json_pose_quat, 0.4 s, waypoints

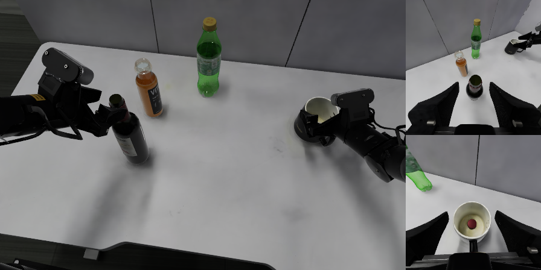R 475 -252 102, 80 33 -51, 38 -92 1, 98. L 320 203 236, 66 -38 -65, -49 -87 1, 63. Camera 21 -29 689, 50 8 -86, 16 -99 0
{"right": {"position": [0.475, -0.252, 0.102], "rotation": [0.094, -0.851, -0.171, -0.488], "gripper": 0.098}, "left": {"position": [0.320, 0.203, 0.236], "rotation": [0.110, 0.879, -0.230, 0.404], "gripper": 0.063}}

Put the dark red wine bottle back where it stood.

{"right": {"position": [0.421, -0.275, 0.141], "rotation": [0.094, -0.859, -0.167, -0.475], "gripper": 0.099}, "left": {"position": [0.330, 0.194, 0.214], "rotation": [0.108, 0.881, -0.236, 0.396], "gripper": 0.055}}
